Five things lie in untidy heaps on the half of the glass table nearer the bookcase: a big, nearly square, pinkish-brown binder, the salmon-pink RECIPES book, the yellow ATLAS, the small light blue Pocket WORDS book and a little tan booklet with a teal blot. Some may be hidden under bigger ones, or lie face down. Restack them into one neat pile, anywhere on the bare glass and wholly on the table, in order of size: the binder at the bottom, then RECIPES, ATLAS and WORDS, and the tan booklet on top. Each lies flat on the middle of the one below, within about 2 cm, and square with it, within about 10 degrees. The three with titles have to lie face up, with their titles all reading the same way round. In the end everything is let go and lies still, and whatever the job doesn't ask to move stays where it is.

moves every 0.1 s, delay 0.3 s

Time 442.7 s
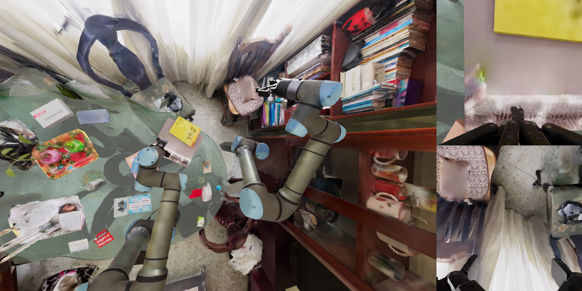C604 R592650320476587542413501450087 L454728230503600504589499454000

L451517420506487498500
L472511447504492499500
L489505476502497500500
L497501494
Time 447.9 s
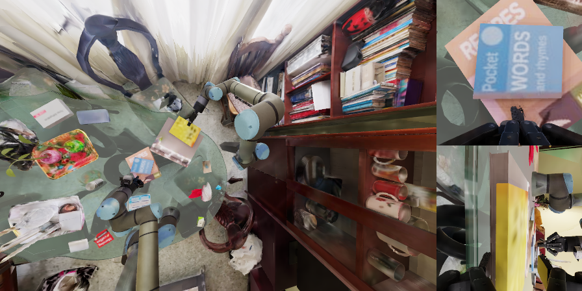C604 R500741276452527417487404476059 L417737186504598517598500478000

R499499497
R498499497
R499499497
R498499497
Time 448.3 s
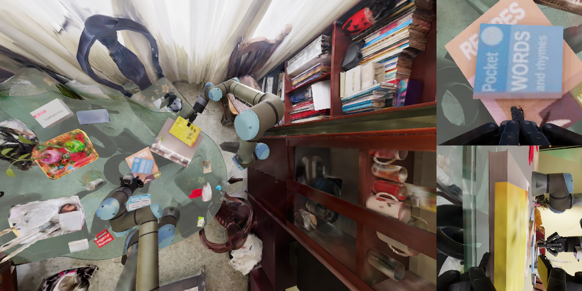C604 R500741275452527417487404476059 L417737186504598517598500478000

R499499497
R498499497
R499499498
R499499499500500500460
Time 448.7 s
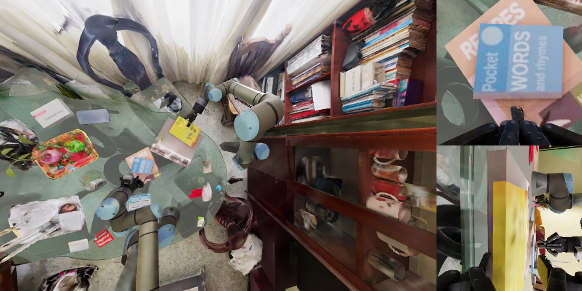C604 R499741274452527417487404476059 L417737186504598517598500478000

R500499499500500500460
R500499499500500500460
R500500500500500500460
R500500500501500500472
